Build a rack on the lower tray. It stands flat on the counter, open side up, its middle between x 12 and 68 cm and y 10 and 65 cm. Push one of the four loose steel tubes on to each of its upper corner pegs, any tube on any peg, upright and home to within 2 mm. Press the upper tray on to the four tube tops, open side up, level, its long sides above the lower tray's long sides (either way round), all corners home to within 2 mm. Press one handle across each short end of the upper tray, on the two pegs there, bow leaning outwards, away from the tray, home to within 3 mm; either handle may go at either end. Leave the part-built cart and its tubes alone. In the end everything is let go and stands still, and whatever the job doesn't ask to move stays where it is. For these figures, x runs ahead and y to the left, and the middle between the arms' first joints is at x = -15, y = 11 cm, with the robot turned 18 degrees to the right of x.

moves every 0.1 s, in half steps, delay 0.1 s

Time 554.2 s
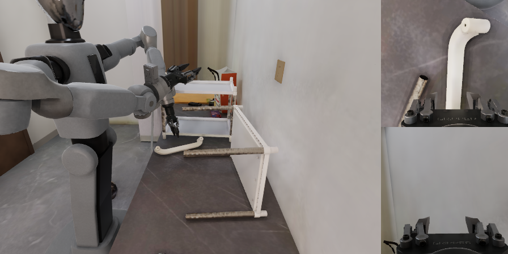C525 R505534472560476576580515442058e419529337 L480641523517598494455514588048e437511594

L535550508508504502500
L510544509
L509530505
L507516504
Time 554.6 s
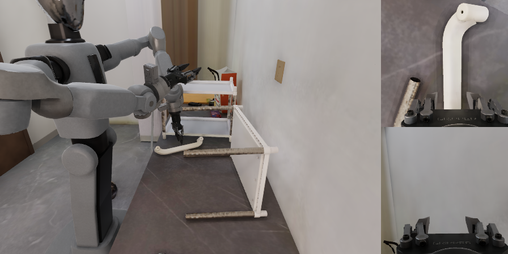C525 R505534472560476576580515442058e419529337 L485650523512599499458506591048e450512584

L505506504
L506500502
L506500502
L506500502
L506500502
L506500502
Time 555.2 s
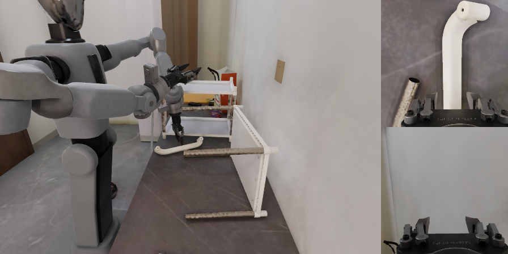C525 R505534472560476576580515442058e419529337 L485652524512599500458505590048e450513583

hold
hold
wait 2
L502516501
L504528501
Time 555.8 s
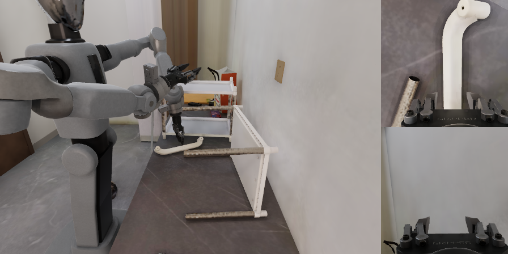C525 R505534472560476576580515442058e419529337 L486652524512599500458506591048e451513583

L501526502
L501520502
L502518501
L502518501
